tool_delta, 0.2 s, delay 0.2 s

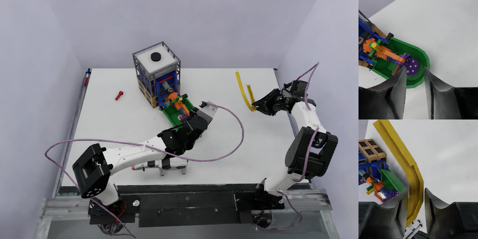R 380 824 581, -38 68 63, 58 70 -41, 23. L 95 756 464, 38 33 87, 86 22 -46, 26. Camera 981, 2 86 52, 100 -2 0

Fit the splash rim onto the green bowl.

R434469482512473522477 L528500487490509468509
